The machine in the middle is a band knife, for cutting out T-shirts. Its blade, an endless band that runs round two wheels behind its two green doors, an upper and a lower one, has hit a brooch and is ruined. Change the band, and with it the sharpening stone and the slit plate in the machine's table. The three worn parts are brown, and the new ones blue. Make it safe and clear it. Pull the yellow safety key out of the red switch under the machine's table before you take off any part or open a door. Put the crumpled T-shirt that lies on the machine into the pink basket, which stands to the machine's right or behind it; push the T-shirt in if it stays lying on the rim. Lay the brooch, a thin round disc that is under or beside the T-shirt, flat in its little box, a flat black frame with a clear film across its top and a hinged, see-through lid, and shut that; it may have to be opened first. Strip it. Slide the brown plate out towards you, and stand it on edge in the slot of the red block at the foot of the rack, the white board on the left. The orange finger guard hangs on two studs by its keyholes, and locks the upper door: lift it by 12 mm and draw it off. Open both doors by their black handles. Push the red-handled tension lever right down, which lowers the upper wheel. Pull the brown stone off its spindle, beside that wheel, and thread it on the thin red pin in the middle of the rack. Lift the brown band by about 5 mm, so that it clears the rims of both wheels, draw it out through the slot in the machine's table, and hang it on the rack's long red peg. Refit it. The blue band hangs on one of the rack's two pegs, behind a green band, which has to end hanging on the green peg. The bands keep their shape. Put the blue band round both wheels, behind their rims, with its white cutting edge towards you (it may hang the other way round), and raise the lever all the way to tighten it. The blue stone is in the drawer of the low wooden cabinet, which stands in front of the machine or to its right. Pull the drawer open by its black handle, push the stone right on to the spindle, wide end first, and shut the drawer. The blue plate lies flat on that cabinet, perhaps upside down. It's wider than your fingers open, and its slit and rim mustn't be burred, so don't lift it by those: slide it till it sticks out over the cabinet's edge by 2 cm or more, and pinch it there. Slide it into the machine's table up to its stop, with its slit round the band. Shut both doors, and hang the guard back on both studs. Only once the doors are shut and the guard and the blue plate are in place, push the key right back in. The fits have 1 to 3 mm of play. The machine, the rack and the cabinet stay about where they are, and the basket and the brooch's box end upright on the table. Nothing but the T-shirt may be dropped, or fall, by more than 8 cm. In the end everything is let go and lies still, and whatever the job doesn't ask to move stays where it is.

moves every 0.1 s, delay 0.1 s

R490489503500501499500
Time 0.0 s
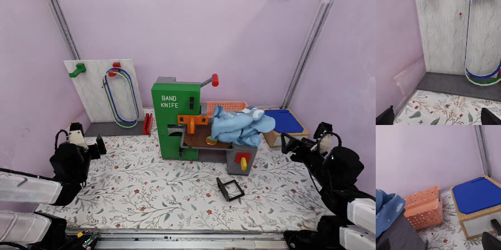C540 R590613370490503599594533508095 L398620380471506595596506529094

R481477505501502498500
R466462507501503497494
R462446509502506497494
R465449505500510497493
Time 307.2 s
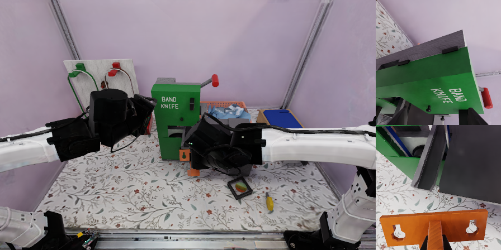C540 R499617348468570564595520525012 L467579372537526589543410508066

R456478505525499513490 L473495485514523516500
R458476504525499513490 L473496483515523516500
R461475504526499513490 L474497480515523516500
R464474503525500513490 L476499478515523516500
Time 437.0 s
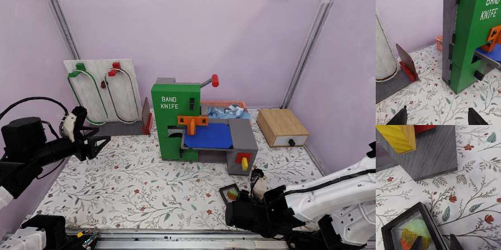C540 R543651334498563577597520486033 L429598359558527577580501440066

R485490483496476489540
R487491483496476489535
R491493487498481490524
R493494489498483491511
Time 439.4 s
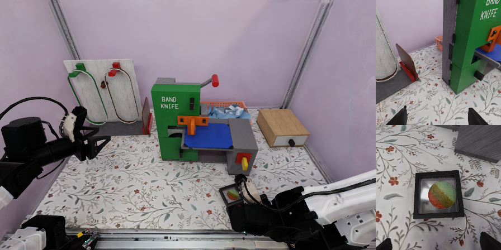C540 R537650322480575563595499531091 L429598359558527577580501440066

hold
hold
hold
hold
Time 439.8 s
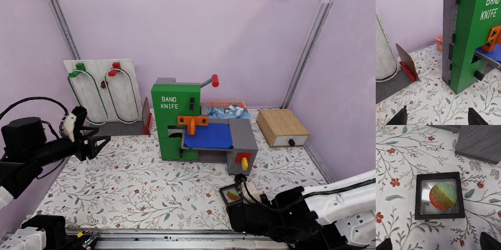C540 R537650322480574564595499531091 L429598359558527577580501440066

hold
hold
R507490501 L499503492499503500516
R514479502 L499506484498507501516
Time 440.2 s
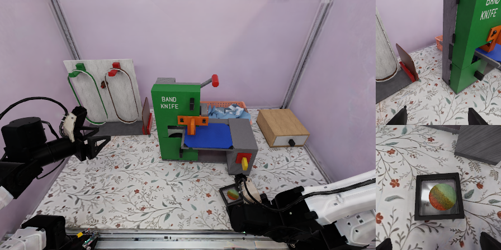C540 R537649322480574564595499531091 L429598359558527577580501440066

R521476502501502500469 L513514480496512501520
R525478502503505499469 L526522479495516501510
R528488502504506496479 L538528481494519501506
R530501513501509492500 L545531485492519503500
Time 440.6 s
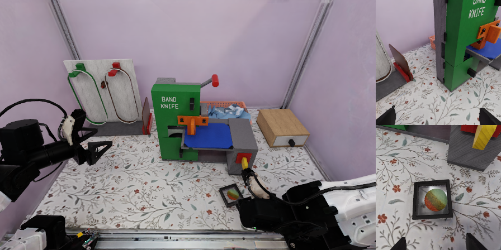C540 R541642323479572566595500530061 L432599354564527572574501433091

R529507523498511490500 L544526493492516505500
R528510531496513490500 L544521500493513506500
R531508534494511491500 L542518503494510507500
R531506530492506493500 L541510504497507507500
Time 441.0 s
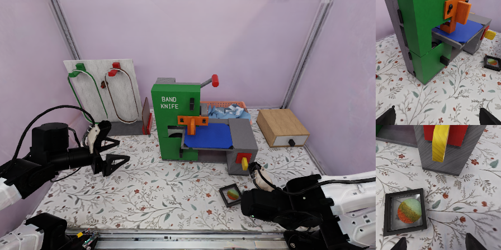C540 R549643330494573568598493517061 L447611349576539552558495419091

R531503528490504497500 L542503505498507506500
R520502517492500500500 L529493507502503503500
R520501512494497502500 L529496507501502503500
R522500510495495503500 L531500505501502504500
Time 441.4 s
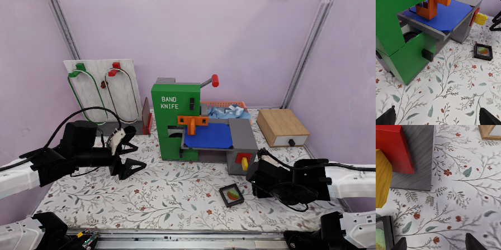C540 R559641340504575566599490506061 L459616349577549541550494414091

R530498513496496505500 L541503501499505506500
R524500510497497504500 L532500503500503504500
R521499506500494504500 L531501503501502504500
R520499503502492503500 L532502501501502504500
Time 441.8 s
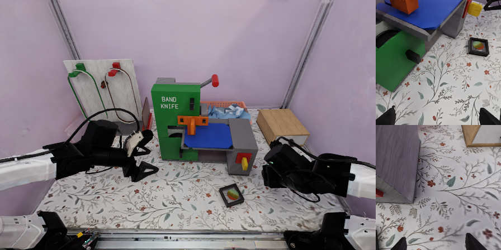C540 R569636346502575567600494503061 L469620347575556534544495411091

R529495505505493504500 L541505498501505505500
R521495505505494504500 L532502500501503504500
R513496503505492503500 L531503500501502504500
R507499502505491501500 L533504498502502504500
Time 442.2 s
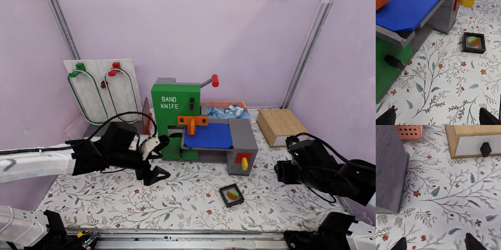C540 R579631348501569572600498501061 L479625345573562528539496408091

R511500502506492501500 L541507494501504505500
R508500502505493502500 L532507496501503504500
R499501502504493503500 L530507496501502503500
R490505503501492502500 L532507496502501503500
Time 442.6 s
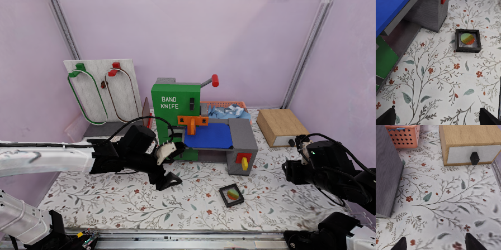C540 R585629348501564577600497502061 L489629342570567524533498406091

R488509502499492502500 L541509492502503504500
R489509503499494502500 L533507494502502503500
R490508503499494503500 L531508495502501503500
R491507503499495503500 L531508495502501503500
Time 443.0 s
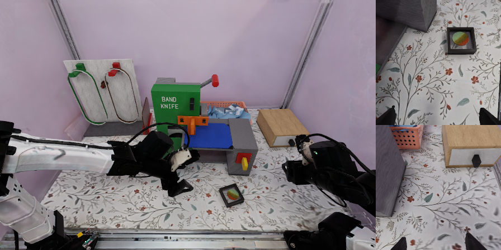C540 R585629348499564577600496505061 L498634339568571520529500404091

R494503502500497503500 L540511492501502503500
R496500502 L532509493501502503500
R499498501 L530512493500501503500
L529510495501500502500
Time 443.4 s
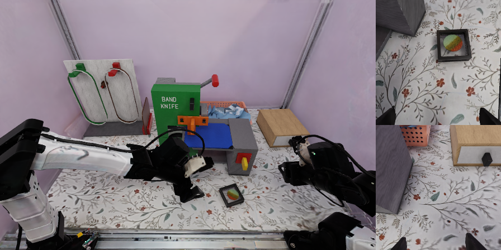C540 R582631348493565576599499510061 L507639336565574518525502403091

L533511494500500502500
R502500500 L530513492500501503500
R502500500 L520508495
R502500500 L516504499
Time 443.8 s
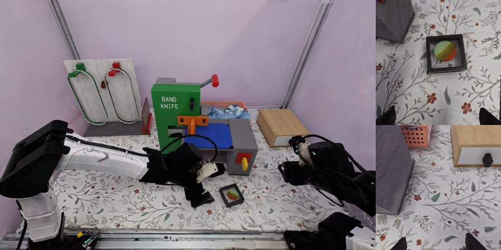C540 R582630348493564576599499510061 L516644334564575516522502402091

L514503501500498501500
L515504500
L514506498499499502500
L511506498499499503500
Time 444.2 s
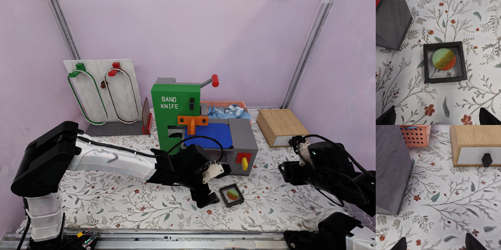C540 R582630348493564576600499510061 L521645334564575516522503402091

L510504499
L510503499
L509504498
L508505497
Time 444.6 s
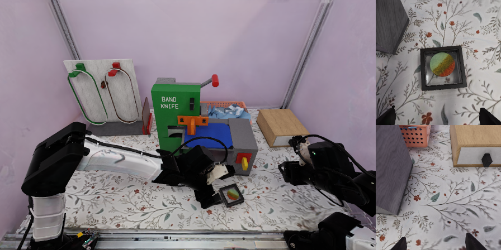C540 R582630348493564576600499510061 L524646334563576516522503402091

L505503498
L503502499
hold
L502500499
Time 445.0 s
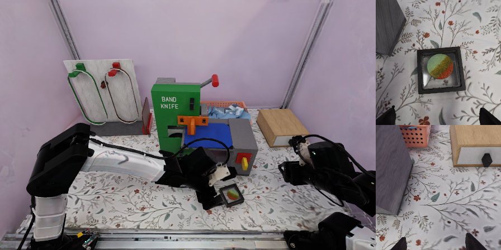C540 R582630348493564576600499510061 L525647333562577516521502402091

L502500500
hold
hold
hold
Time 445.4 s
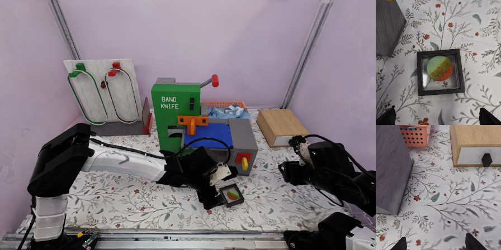C540 R582630348493564576600499510061 L525647333562577516522502402091

hold
hold
hold
hold
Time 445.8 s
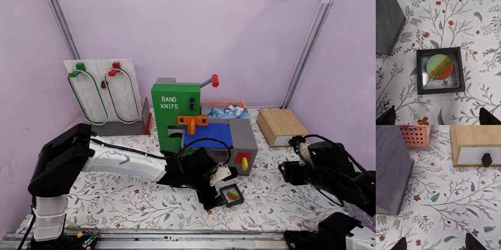C540 R582630348493564576600499510061 L525647333561577516523502403091

L506505500
L511512501499500500500
L516517502
L518519502500499499500
L514512502
L514506502501498497500
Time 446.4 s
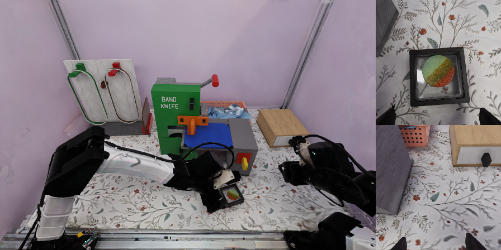C540 R582630348493564576600499509061 L528654333559579515523501403091

L515501503501498496500
L514498504501499496500
L513500504501499496500
L510502503501499497500
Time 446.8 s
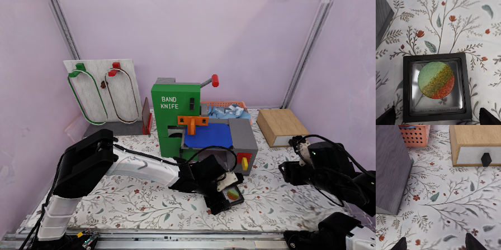C540 R582630348493564576600499509061 L531656333559579516524501403091

L510502503501499497500
L511502502501499497500
L511502502501499497500
L511501502501500497500
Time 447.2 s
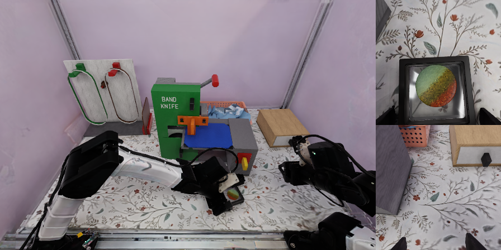C540 R582630348493564576600499509061 L533658334559579516524501403091

L509499503501500497500
L507497502501500497500
L505497502
L504497502
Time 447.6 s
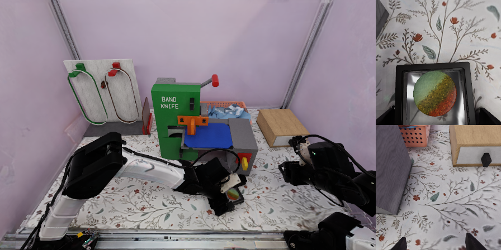C540 R582630348493564576600499509061 L534659334560579516525502403091

L504497502
L504497502
L503498501500500498471
L502498501500500498471
L501499501500500499481
L500500501500500499493
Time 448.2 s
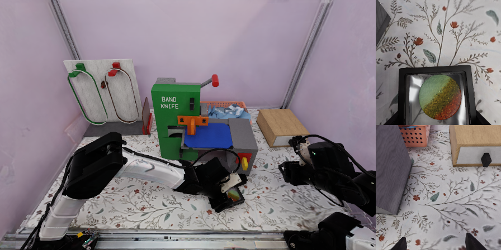C540 R582630348493564576600499509061 L535659334561578517525502403070

L500500501500500500493
L499500501500500500493
hold
hold
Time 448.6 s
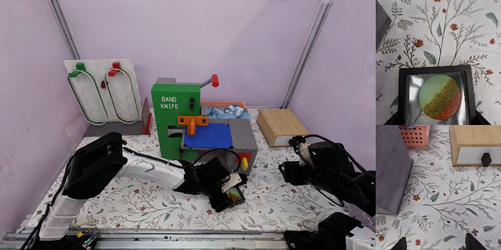C540 R582630348493564576600499509061 L536658334561577517525502403070

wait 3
L496493499
L493486498
L488476499500500494490
L484466499501500488490
L483455498502500480490
L488445500503500474504
L499440504503500468500
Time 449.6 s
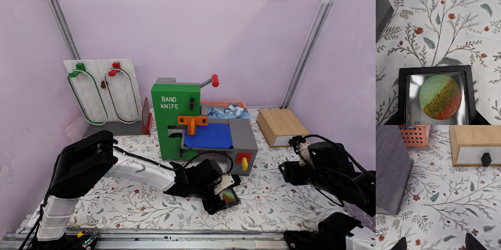C540 R582630348493564576600499509061 L529657332565574517525501403070

L506439506504500465490
L510440506504501464490
L510442506505501464490
L510440505505501463504
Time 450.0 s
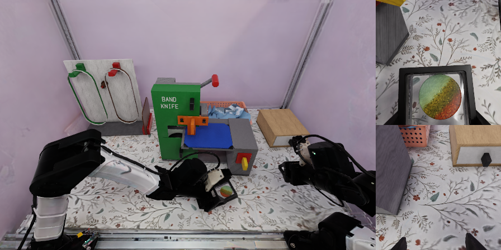C540 R582630348493564576600499509061 L528650333578559520526498403070

L509437505505501462500
L510437506505501462490
L510442506505502463490
L509449506505502464490
